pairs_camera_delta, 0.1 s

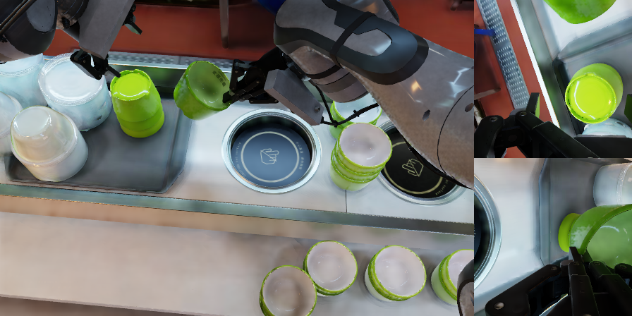R -15 -122 822, -71 32 63, -70 -40 -59, 5. L -210 -200 772, 30 21 93, -42 90 -7, 88. Camera 961, 0 -48 -88

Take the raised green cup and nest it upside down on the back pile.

R: position x=+0 y=+7 z=-67 rotation rx=+2.4 ry=-16.7 rz=+8.7 grip=-5 | L: position x=+19 y=+26 z=-45 rotation rx=+4.5 ry=+19.1 rz=-6.5 grip=+1
